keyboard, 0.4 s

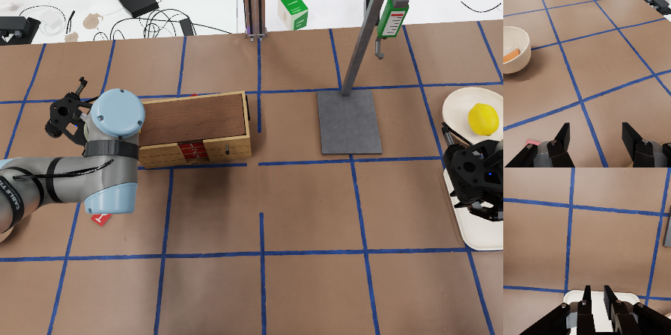R 377 617 206, 0 100 0, -10 0 100, 19. L -403 661 358, -57 79 23, 34 -3 94, 66. Camera 798, -4 91 42, 100 5 0

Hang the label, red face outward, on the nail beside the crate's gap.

R> d23 f1 s8 x1 L> a3 f3 s5 q4
